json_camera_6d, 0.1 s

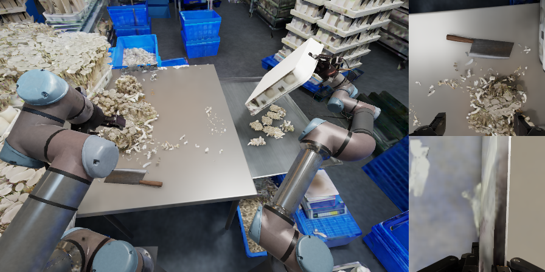R 561 -430 1045, -76 -65 -8, 40 -36 -84, 11. L -336 -30 689, -3 22 98, -100 0 -3, 88. Camera 917, 1 -65 -76
{"right": {"position": [0.561, -0.430, 1.045], "rotation": [-0.516, 0.671, -0.532, 0.399, -0.362, -0.843], "gripper": 0.011}, "left": {"position": [-0.336, -0.030, 0.689], "rotation": [0.011, 0.976, -0.216, -1.000, 0.004, -0.031], "gripper": 0.088}}

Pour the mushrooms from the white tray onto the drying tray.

{"right": {"position": [0.551, -0.433, 1.047], "rotation": [-0.515, 0.670, -0.535, 0.383, -0.378, -0.843], "gripper": 0.000}, "left": {"position": [-0.336, -0.030, 0.689], "rotation": [0.011, 0.976, -0.216, -1.000, 0.004, -0.031], "gripper": 0.088}}
